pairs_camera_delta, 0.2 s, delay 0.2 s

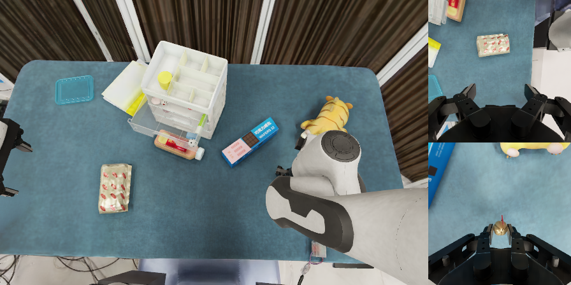R 234 125 785, 1 36 93, 93 34 -14, 26. L -407 58 550, 0 38 93, -6 92 -38, 85. Camera 846, 0 -36 -93

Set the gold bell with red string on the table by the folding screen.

R: position x=+7 y=+19 z=+25 rotation rx=-0.4 ry=-0.5 rz=-0.6 grip=-26 | L: position x=+0 y=+0 z=+0
